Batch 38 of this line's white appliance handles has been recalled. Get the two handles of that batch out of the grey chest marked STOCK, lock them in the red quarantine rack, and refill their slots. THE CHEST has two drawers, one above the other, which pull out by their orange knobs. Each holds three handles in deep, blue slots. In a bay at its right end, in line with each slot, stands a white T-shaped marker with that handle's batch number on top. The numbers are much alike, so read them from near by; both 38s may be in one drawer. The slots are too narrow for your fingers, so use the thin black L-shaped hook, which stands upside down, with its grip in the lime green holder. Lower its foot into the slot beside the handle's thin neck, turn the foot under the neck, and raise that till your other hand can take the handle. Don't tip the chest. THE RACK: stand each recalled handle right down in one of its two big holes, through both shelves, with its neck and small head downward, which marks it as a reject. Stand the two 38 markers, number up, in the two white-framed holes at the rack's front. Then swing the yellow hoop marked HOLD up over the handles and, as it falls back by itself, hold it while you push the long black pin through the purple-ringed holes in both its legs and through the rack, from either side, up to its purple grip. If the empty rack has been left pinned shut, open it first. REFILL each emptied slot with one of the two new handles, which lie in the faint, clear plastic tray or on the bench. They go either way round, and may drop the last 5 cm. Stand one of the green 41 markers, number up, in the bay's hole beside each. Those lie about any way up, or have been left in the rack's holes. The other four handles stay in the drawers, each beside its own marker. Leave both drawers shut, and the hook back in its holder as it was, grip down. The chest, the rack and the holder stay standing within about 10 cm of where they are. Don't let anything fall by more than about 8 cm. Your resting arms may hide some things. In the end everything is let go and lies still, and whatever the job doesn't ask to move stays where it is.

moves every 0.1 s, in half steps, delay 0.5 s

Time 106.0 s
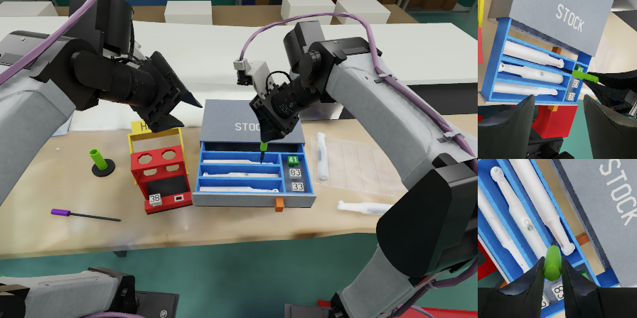C551 R518605352448580530550500587017 L479584346537567564571435527052

R517498493498562500490 L508548497507558515500
R518498495498564500490 L508548495509558513500
R516492501500564502490 L508546497511558511500
R513486509502564502490 L508546497511558509500
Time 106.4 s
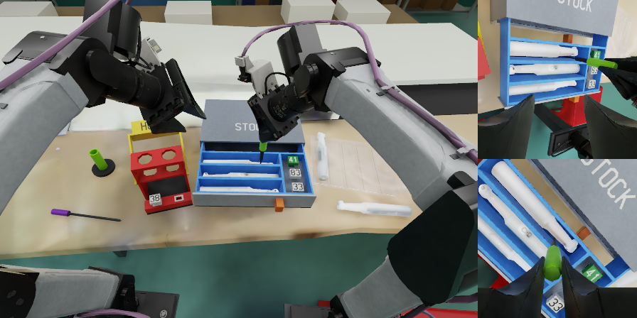C551 R518605352457580542570500572017 L481589346545570556581442507052

R513488509502564502490 L508550497513558507500
R513488509504564502490 L508548499515558507500
R515488509504564502490 L508546497516556503500
R515488509504564502490 L508548497516556503500
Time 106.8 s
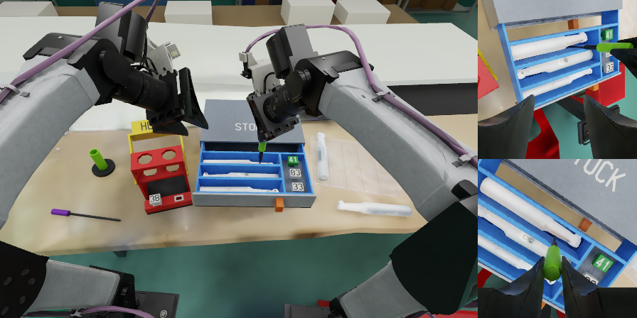C551 R518605352471581551588501548017 L482594346554570546583449478052

R515488507504564502490 L506550498516556499500
R517488507504564502490 L508552499516556499500
R517490507504560502490 L508552499518554495500
R515488507506556503490 L510548499519554492500
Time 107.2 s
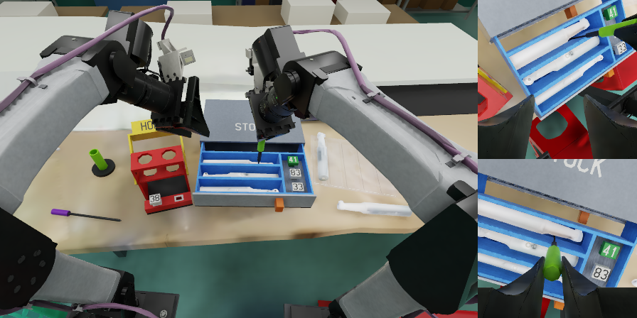C551 R518605352483581556596501526017 L484597347561569537578455456052

R521476508508542503490 L512546499521552490500
R529464508508532505490 L512546499521552488500
R531450507509524507490 L512544499523550486500
R529436508509518509490 L512544499525550484500
